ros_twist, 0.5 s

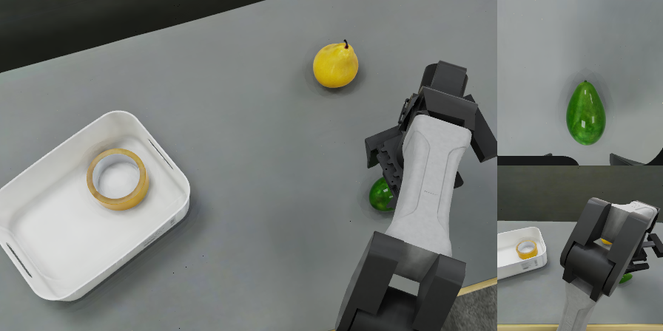R 197 -281 82, -2 -10 -99, -96 29 -1, 66. Camera 83 68 1040, 26 -21 -94, -62 -78 0

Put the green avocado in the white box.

twist: {linear: {x: -0.018, y: -0.029, z: -0.076}, angular: {x: 0.00, y: 0.01, z: 0.03}}
gripper: {position: 0.074}
